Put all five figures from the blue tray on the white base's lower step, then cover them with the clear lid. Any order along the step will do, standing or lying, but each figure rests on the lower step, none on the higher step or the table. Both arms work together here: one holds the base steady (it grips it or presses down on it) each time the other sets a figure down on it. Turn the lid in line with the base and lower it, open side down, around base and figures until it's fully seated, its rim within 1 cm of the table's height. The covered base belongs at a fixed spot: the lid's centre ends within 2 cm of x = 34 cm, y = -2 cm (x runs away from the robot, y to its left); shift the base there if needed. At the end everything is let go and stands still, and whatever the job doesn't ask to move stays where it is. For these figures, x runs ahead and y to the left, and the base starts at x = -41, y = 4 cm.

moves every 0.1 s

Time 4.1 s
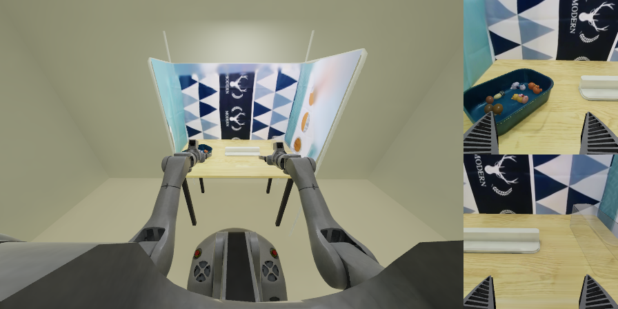C530 R566613442500545589600498501119e557589286 L453609445500542591600500500119e440588287 E500530

R501499495498500501460 L500501490498508504460 B500500501 E498499
R503499490495499503460 L501502480497516509460
R506497483491498505460 L496504469495522514460
R508496479489498506460 L495506463494527516460
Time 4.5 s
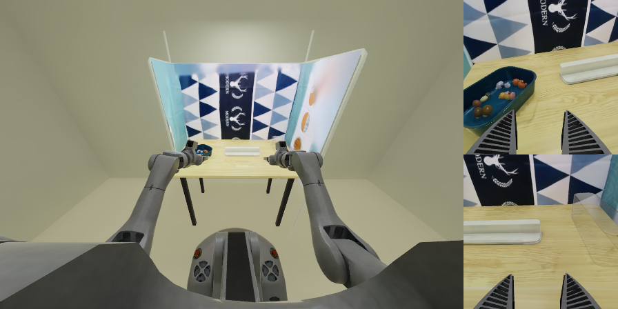C530 R568614437496554584600503502055e559588289 L457609436519548586596511473053e425584284 E500530

R509494475487498507460 L490505461494528518470
R511494470485498507460 L489505462494528519495
R506493484491499504474 L490502478497516512500
R517497477488499504494e573482514 L490499480498516511500
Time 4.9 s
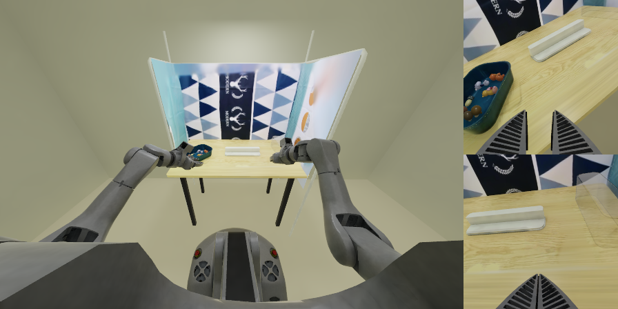C530 R567612430488563576599513504000e570584295 L455612423535559573577526442034e404570282 E500530

R519497467483498506500e578473517 L500501468495525514500
R524496460480498507500e583463518 L492501465495529517500
R527494454477498509500e582455517 L490499467496529517500
R532492449474498510500e579449517 L491499467496528518500
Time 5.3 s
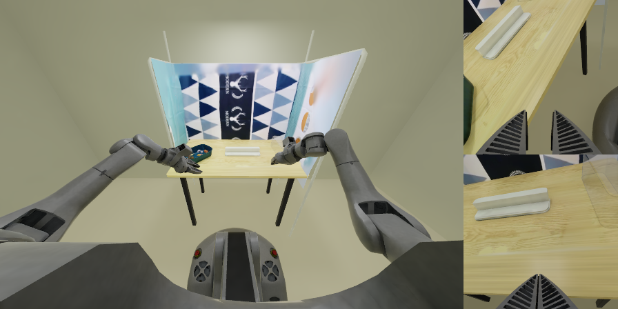C530 R567614422480573565598521507000e587578298 L457615406546573549540532414034e393554284 E500530

R536490448473499511500e574444516 L491497467496528518500
R539487449474500511500e567442513 L492495468496529517500
R541485454476501510500e560441510 L493495469496529516500e496461519
R540485463480502508500e550445507 L495495470496528516500e498456521
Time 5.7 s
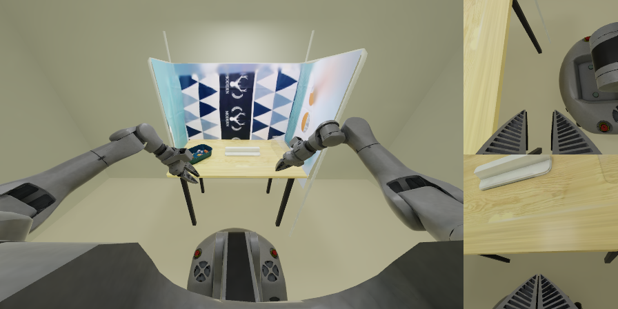C530 R570614405467585541594534504000e604563302 L456619389543588521492527404034e391539291 E500530

R538484476485503506500e539451504 L492489474497528516500
R528484490492503503500 L494486479498526514500
R514486494496501502500 L492480487500523512500
R507492495497500502500 L495479496502516509500
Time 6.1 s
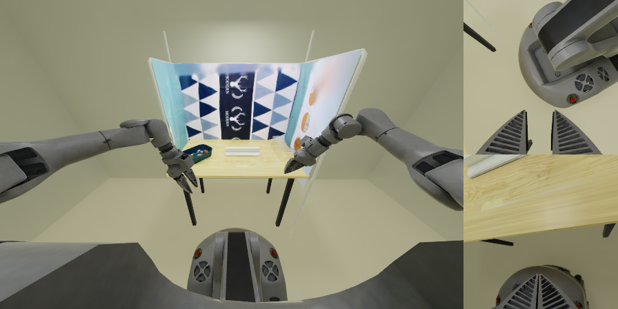C530 R579612398463588529592539497000e614550304 L454620375529596501455515412034e392521300 E500530

R505493496497500502500e510480501 L498480502503511506500
R503493499 L501489501502506502500
R503490505 L502491504
R500496502 L501497501
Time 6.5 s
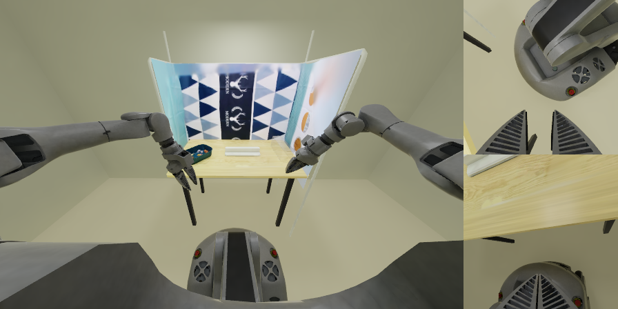C530 R580610398462589527592540496000e617545304 L454617375526597501448515416034e393515301 E500530

R499498501 L501498500
L501498501
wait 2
Re509489495
Re517477492
R506491507e519468491
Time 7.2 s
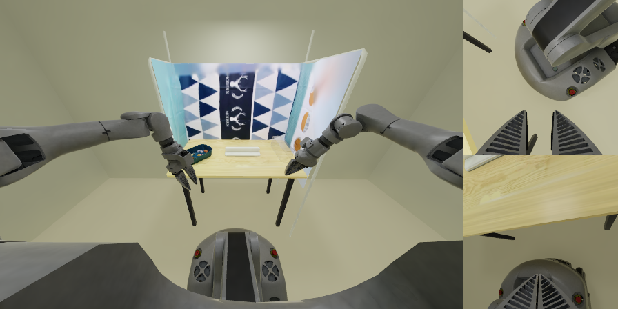C530 R579614395462589524592540496000e620541302 L454616376526597501448515416034e393515301 E500530

R505489507503501500500e517464492
R504481513505501501500e516459492
R502475518506502502500e514454493
R499471520507502504500e511449494
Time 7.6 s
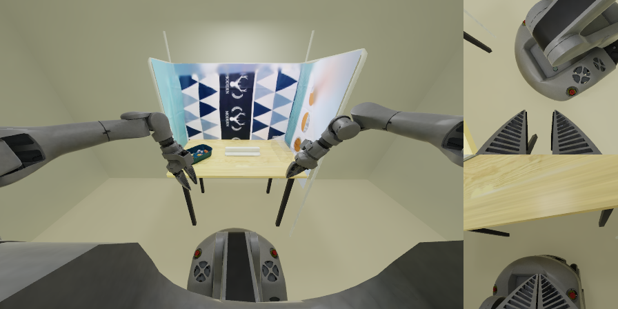C530 R580616394465591523593537496000e623532301 L454616376526597501448515416034e393515301 E500530

R498476515506502504500e510447494
R498476514506502504500e509454493
R500476514506502504500e508460493
R502476514506502504500e508467492
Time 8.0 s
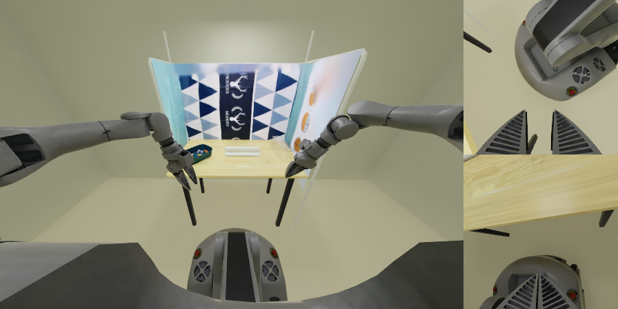C530 R579616394465591523593537496000e624525302 L454616376526597501448515416034e393515301 E500530

R502477514506502504500
R501477513506502504500
R501483508504502505500
R502486507504502504500
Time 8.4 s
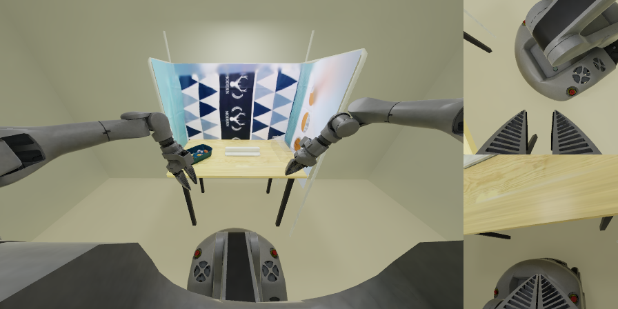C530 R579613396465590524593537497000e624523302 L454616376526597501448515416034e393515301 E500530

R502487506504502504500
R502487506504502504500
R503489504502501503500
R503495500
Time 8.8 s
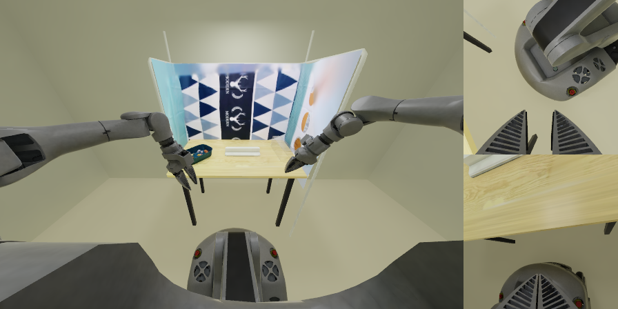C530 R579610398462588528591540497000e625521300 L454616376526597501448515416034e393515301 E500530

R503499498
R502500498
hold
hold
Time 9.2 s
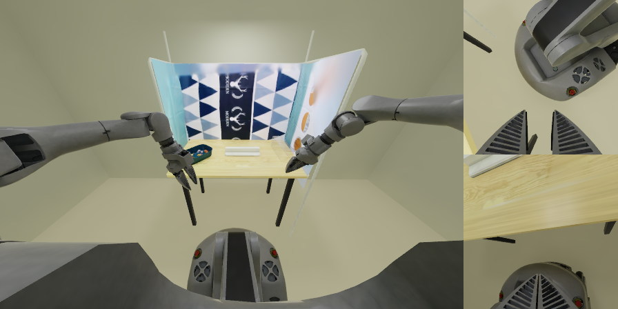C530 R579610398462588528591540497000e625520300 L454616376526597501448515416034e394515301 E500530

hold
Le503485503
Le506471506
L499489508e508463506
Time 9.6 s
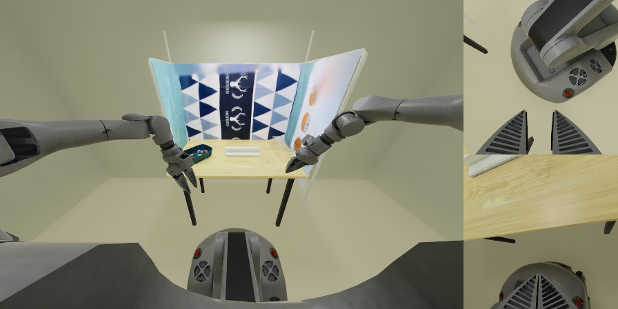C530 R580610398462588527591541497000e625520300 L453620373525597498447512416034e395510303 E500530

L501488509e511462507
L503485512503499499500e514460507
L504483515504499498500e518458508
L503482517505499498500e515464505
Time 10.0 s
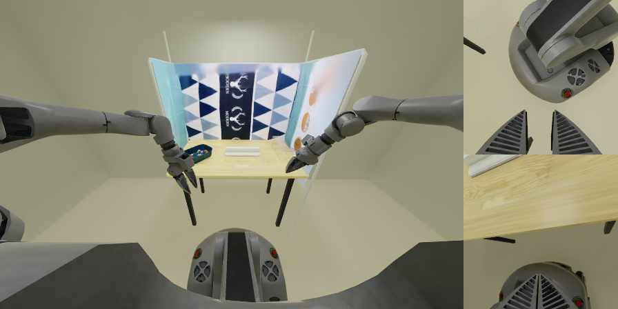C530 R580610398462588528591541497000e625520300 L454619373525597498447513416034e399500306 E500530

L499487512504498499500
L496495505
L496499500
L496502498
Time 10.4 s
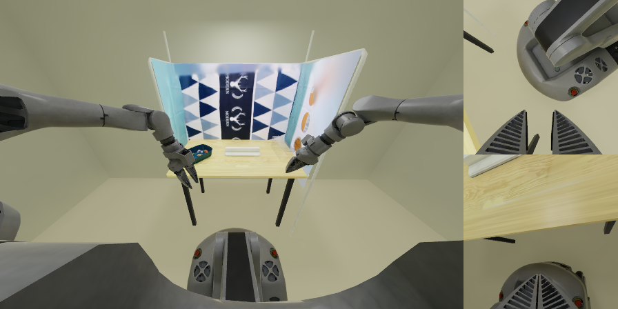C530 R580610398462588528591541497000e625520300 L455615377526596502448516416034e400495306 E500530

L495505496
L495506495
L497504496
L498503497
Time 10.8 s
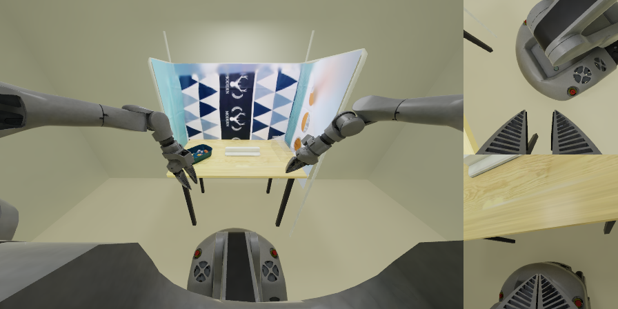C530 R580610398462588528591541497000e625520300 L454616376526597502448515416034e401494306 E500530

L499502498e503497502
L500501498
L500498501
hold
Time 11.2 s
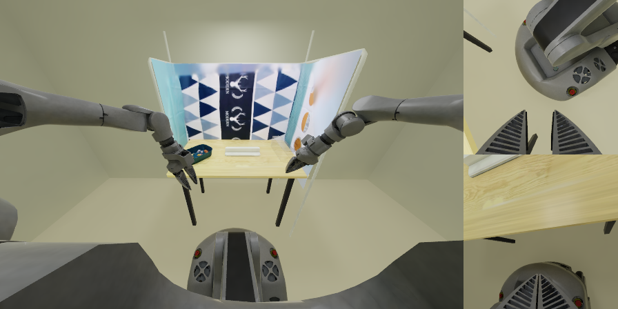C530 R580610398462588528591541497000e625520300 L454616376526597501448515416034e401494307 E500530

B505500500
B510501500
B515502500
B519503500
B521503500
B521504500
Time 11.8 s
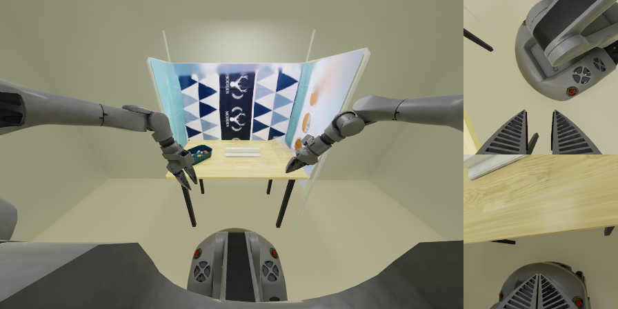C531 R575614397462588527591541498000e622524300 L450620373526597502449515415034e398498303 E500530

B522505500
B522505500
B522505500
B522505500
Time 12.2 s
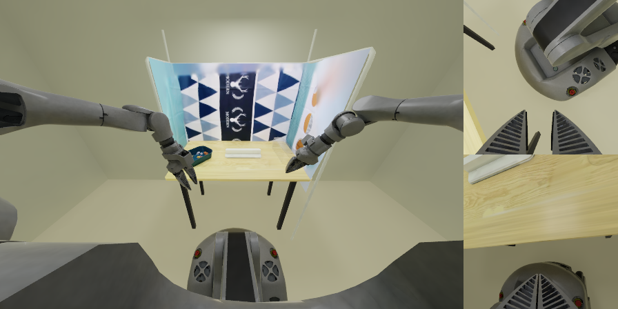C531 R579614393462588527591541497000e625524295 L454620370526597501448515416034e401497301 E500530

B522505500
B522505500
B522505500
B522505500
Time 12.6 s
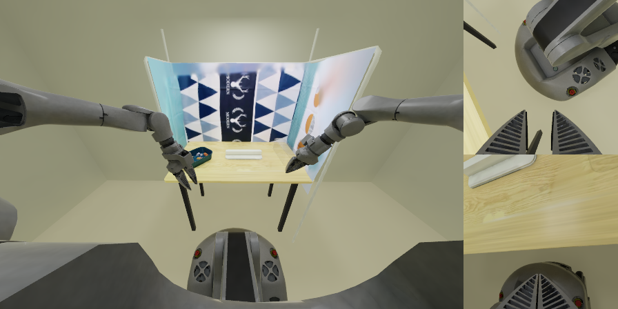C530 R576612396462588527591541497000e622522298 L450618373526597502449515415034e398495303 E500530

B522505500
B522505500
B522505500
B522505500
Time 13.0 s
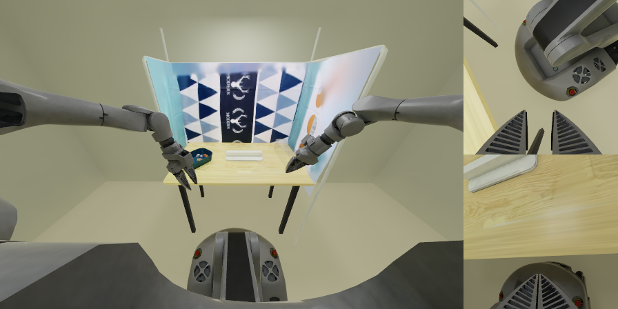C531 R578611397462588527591541497000e624521299 L453618373526597501449515415034e400495304 E500530

B522505500
B522505500
B522505500
B522505500
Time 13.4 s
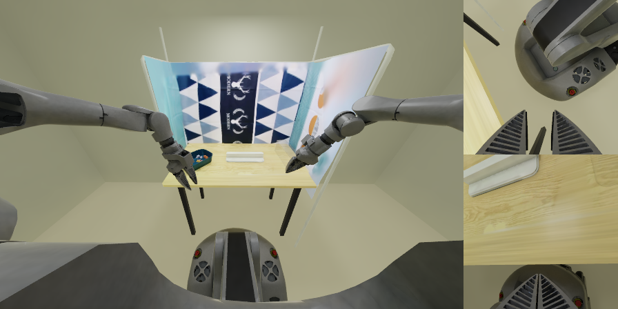C530 R576613397462588527591541497000e621523299 L450620375526597501448515416034e397497305 E500530

B522504500
B521504500
B521504500
B521505500
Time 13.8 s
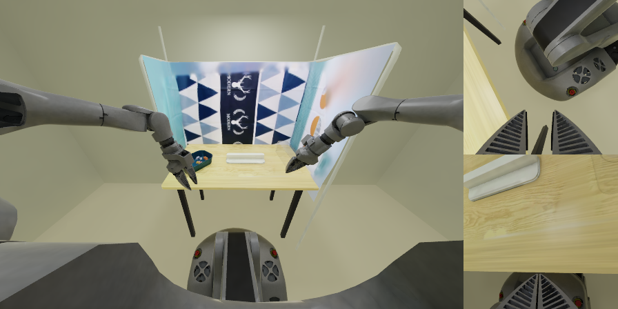C530 R575612397462588527591541498000e622522299 L450618373526597502449515415034e398495303 E500530

B522505500
B522505500
B522505500
B522505500
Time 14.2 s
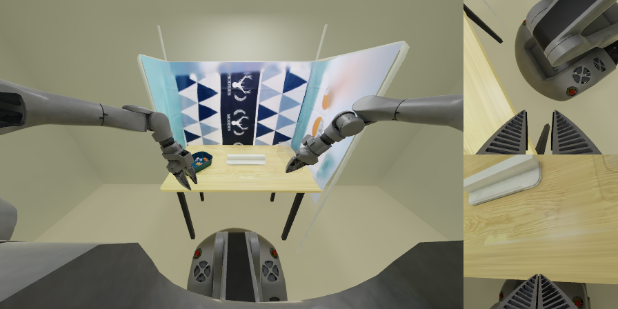C531 R577612395462588527591541497000e623522297 L452618372526597501449515416034e399495303 E500530

B522505500
B522505500
B522505500
B522505500
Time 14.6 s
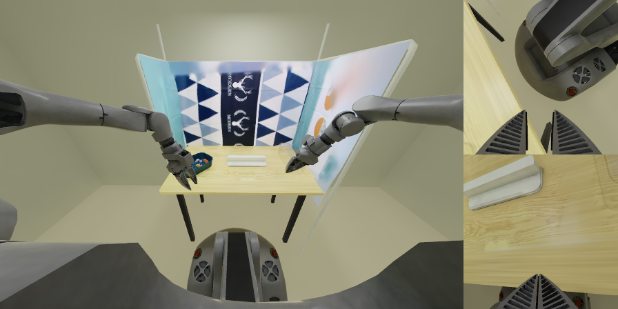C530 R577618395462588527591541497000e624528298 L452624372526597502449515415034e400501302 E500530

B522505500
B522505500
B522505500
B522505500
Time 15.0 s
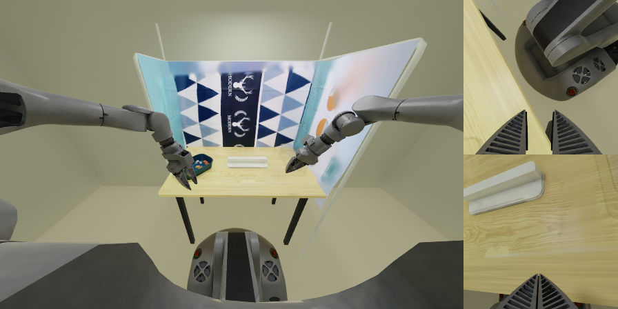C530 R575610397461588527591541498000e622520300 L450616373526597502450515415034e398493303 E500530

B522505500
B522505500
B522505501
B522505500
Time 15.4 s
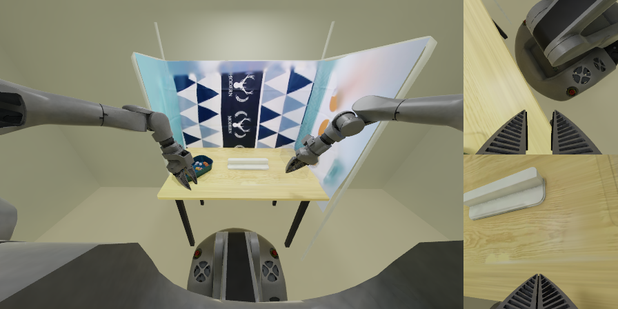C531 R577614394462588527591541497000e623524296 L452620371526597501448515416034e399497302 E500530

B522505500
B522505500
B522505500
B522505500
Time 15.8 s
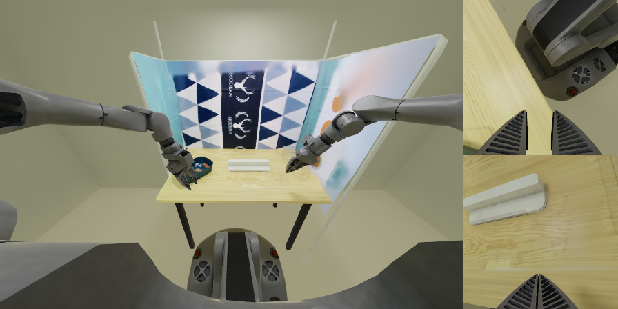C531 R576615396462588528591541496000e622525298 L450621373526597501448515416034e398499304 E500530

B522505500
B522505500
B522505500
B522505500
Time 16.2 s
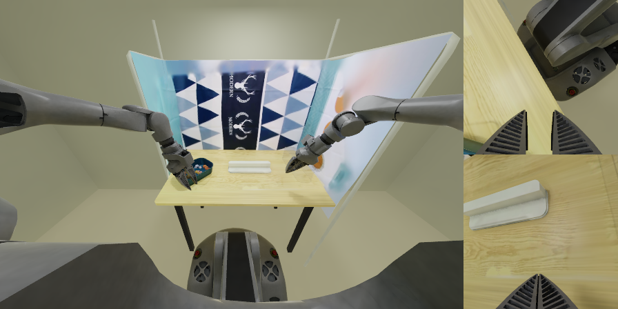C530 R575612395462588527591541497000e621523297 L449619372526597501449515416034e397496303 E500530

B522504500
B522504500
B522505500
B521505500
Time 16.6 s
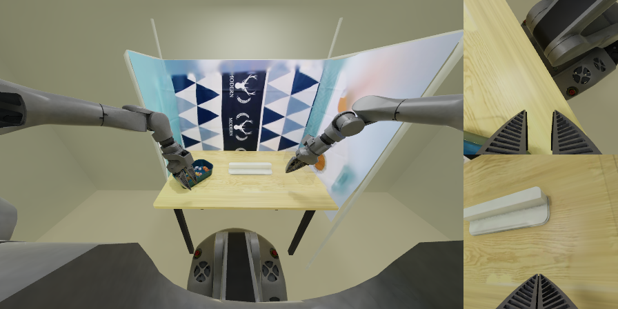C530 R574611396462588527591541497000e620521298 L448618373526597501448515416034e396495304 E500530

B521505500
B521505500
B522505500
B522505500
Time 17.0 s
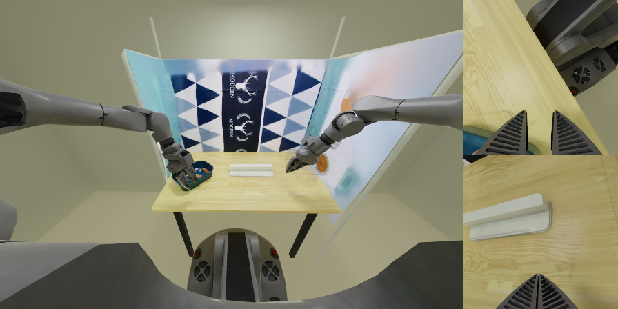C531 R572613394462588527591541497000e618523296 L446619371526597501449515415034e394496301 E500530

B522505500
B522505500
B522505500
B522505500
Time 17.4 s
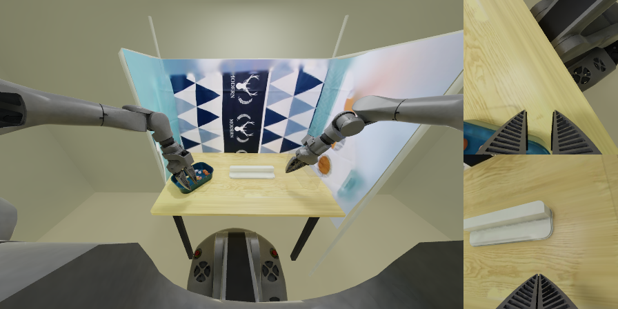C531 R570610395462588527591541497000e617521298 L445617372526597501449515415034e393494303 E500530

B522505500
B522505500
B522505500
B522505500
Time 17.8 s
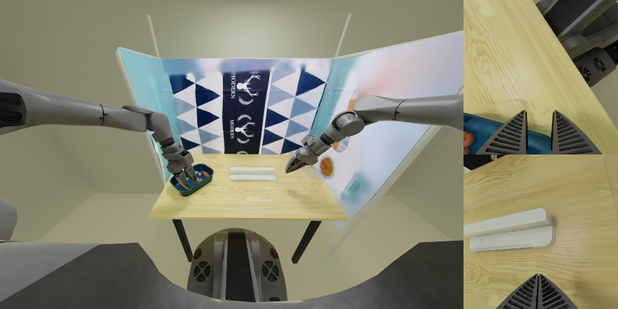C531 R576614395462588527591541497000e622524298 L450620373526597501449515416034e398498303 E500530

B522505500
B522505500
B522505500
B522505500
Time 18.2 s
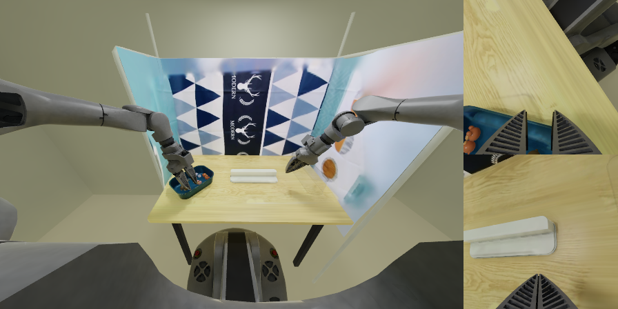C531 R576612397461588527591541498000e623522300 L451618373526597502450515415034e399495302 E500530

B522504500
B522504500
B522504500
B522505500
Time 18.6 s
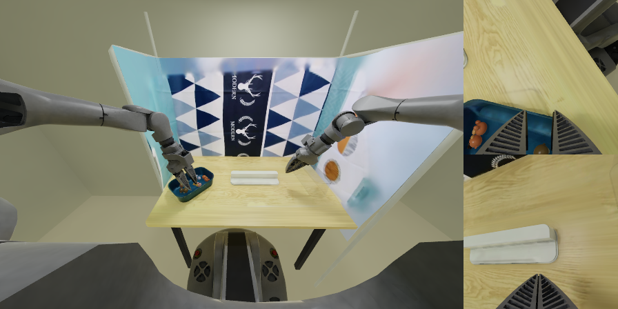C531 R577613396462588527591541497000e623523298 L452619373526597501449515416034e399496304 E500530

B522505500
B522505500
B522505500
B522505500
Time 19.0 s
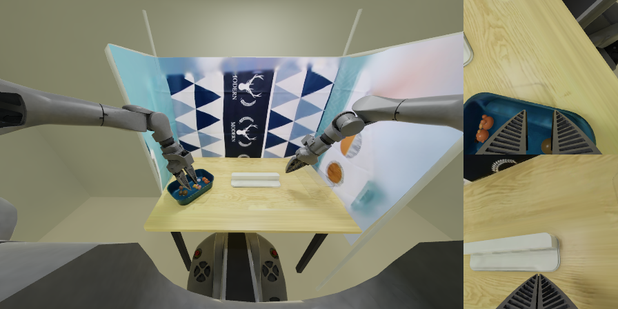C531 R575614397462588527591541497000e622524300 L450621374526597501449515415034e398498304 E500530

B522505500
B522505500
B522505500
B522505500
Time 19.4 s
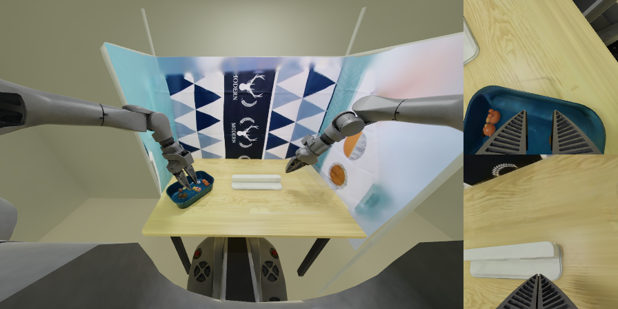C530 R577611396462588527591541497000e622521298 L451618374526597501448515416034e398495304 E500530

B522505500
B522505500
B521505500
B521505500
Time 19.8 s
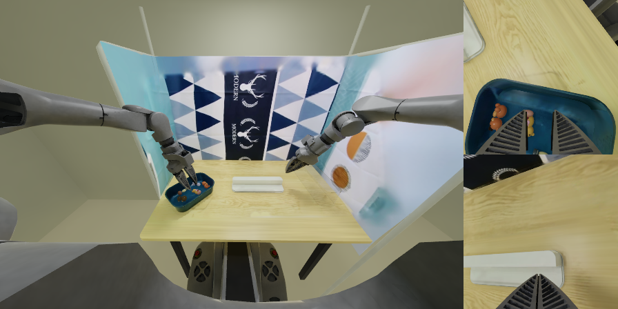C530 R575613397462588527591541498000e622523300 L450620373526597502449515415034e398497303 E500530

B521505500
B522505500
B522505500
B522505500
